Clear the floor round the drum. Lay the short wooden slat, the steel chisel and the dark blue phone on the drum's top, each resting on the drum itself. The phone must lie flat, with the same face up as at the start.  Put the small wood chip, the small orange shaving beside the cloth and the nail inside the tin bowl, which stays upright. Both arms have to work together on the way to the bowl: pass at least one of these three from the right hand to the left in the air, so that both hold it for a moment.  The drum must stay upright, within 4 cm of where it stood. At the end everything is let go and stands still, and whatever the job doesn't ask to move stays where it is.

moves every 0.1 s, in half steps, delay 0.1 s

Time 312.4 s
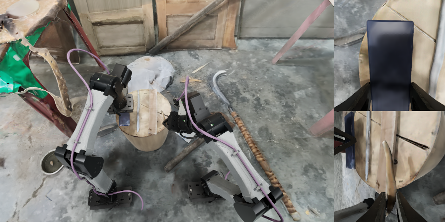C559 R493669337436569534575566508012 L448676357496598522600502509043

R503462498512514509490 L511512512504506495490
R503462498514512509490 L512512513504506495490
R503462498514512509490 L512512513504506495490
R502460496516512511490 L511514512502504493490
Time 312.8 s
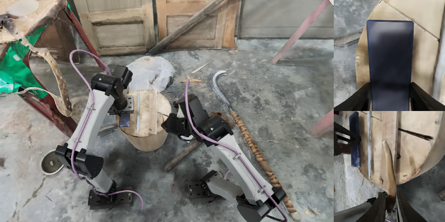C559 R491669334436569534574567503012 L448678357496598520600502507043

R502458496516510511490 L511514512502504493490
R504460502514510509490 L511510512505504494490
R508462507514508509490 L512504513505504494490
R510464510516508508490 L512502513505504494490
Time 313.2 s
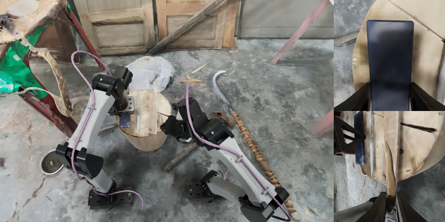C559 R490668332436568535573568502012 L448680357496598518600502508043

R509464508516506508490 L513500510506504495490
R509464508516506508490 L513500510506504495490
R509464508516504508490 L511500512506504495490
R506466508515504506490 L512500509506504495490
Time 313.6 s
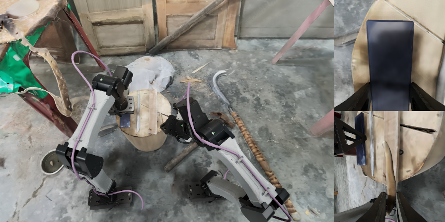C559 R491667332436567537573569501012 L448680357497598519600502507043

R503476508511502504490 L509498506505504496490
R502484506507502502490 L505498504
R501488504 L505498504
R501490502 L504498502
